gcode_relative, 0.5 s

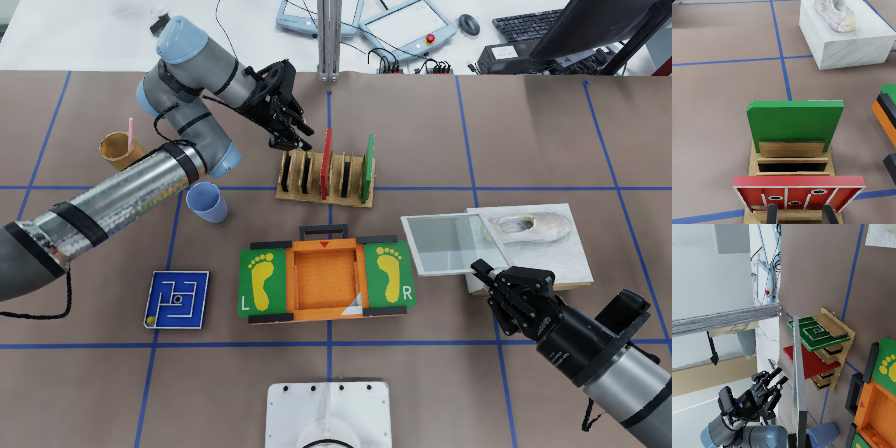R 298 -229 337, 75 53 -39, -45 -2 -89, 6. L 638 42 176, -8 -64 -77, -99 12 0, 37. Camera 191 -3 820, 35 -2 -94, -2 -100 2

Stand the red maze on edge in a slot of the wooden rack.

T1 G91 G1 X0.0 Y0.0 Z0.0 A0.0 B0.0 C0.0 S0.2
T2 G91 G1 X1.8 Y10.0 Z43.1 A0.0 B0.0 C0.0 S37.6
